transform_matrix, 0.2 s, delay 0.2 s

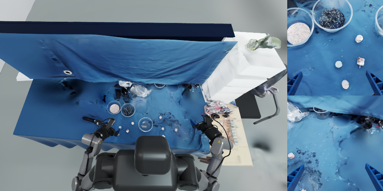R 341 -417 254, 75 31 -59, 37 -93 -2, 101. L 278 262 186, 53 -29 -80, -50 -86 -2, 101. Camera 72 7 1363, 38 1 -92, 1 -100 0
right matrix: 0.553 0.366 0.748 0.341 0.202 -0.930 0.307 -0.417 0.808 -0.019 -0.588 0.254; gripper: 0.101
left matrix: 0.685 -0.505 0.526 0.278 -0.412 -0.863 -0.292 0.262 0.601 -0.017 -0.799 0.186; gripper: 0.101

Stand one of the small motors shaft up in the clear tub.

left matrix: 0.704 -0.579 0.411 0.244 -0.498 -0.815 -0.295 0.249 0.506 0.003 -0.863 0.166
